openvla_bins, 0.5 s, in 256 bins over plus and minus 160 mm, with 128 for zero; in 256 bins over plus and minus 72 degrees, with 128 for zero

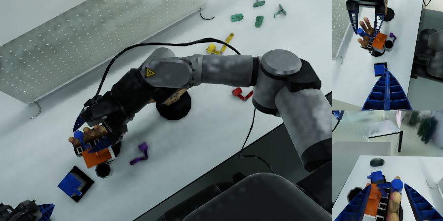R -213 75 834, -71 62 33, -60 -78 18, 67. L -263 221 704, 39 -24 89, 73 67 -14, 0. Camera 1055, 0 -20 -98

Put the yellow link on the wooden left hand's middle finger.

174 91 97 143 137 127 170 128 128 128 128 128 128 0
